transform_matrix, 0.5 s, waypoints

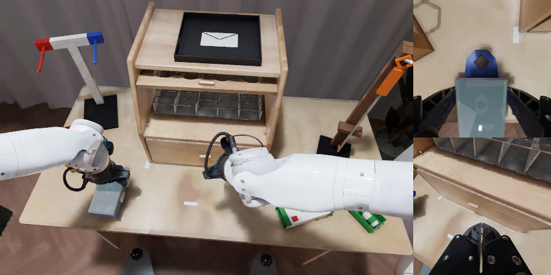R 449 -68 150, 54 23 -81, 39 -92 0, 0. L 409 276 52, 3 1 -100, -5 -100 -1, 78. Camera 83 -40 821, 56 3 -83, 5 -100 0
right matrix: 0.744 0.391 0.542 0.449 0.316 -0.920 0.231 -0.068 0.589 0.000 -0.808 0.150; gripper: 0.000
left matrix: 0.998 -0.053 0.034 0.409 -0.053 -0.999 0.008 0.276 0.034 -0.010 -0.999 0.052; gripper: 0.078

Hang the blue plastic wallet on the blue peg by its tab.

right matrix: 0.748 0.392 0.535 0.448 0.317 -0.920 0.231 -0.072 0.583 -0.003 -0.813 0.149; gripper: 0.040
left matrix: 0.997 -0.052 0.057 0.411 -0.052 -0.999 0.003 0.274 0.057 -0.006 -0.998 0.061; gripper: 0.066
